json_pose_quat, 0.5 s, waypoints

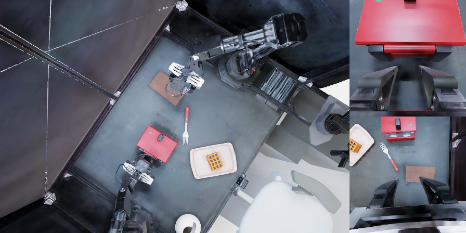R 172 -193 164, -3 49 -87, 100 3 -1, 62. L 127 163 35, 5 -66 -75, -100 -5 -2, 34. Camera 81 -21 1182, 4 -6 -100, -83 -55 -1
{"right": {"position": [0.172, -0.193, 0.164], "rotation": [0.185, -0.677, -0.692, -0.170], "gripper": 0.062}, "left": {"position": [0.127, 0.163, 0.035], "rotation": [0.239, 0.676, -0.646, 0.262], "gripper": 0.034}}

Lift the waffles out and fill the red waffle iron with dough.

{"right": {"gripper": 0.063}, "left": {"position": [0.122, 0.153, 0.017], "rotation": [0.244, 0.678, -0.645, 0.254]}}
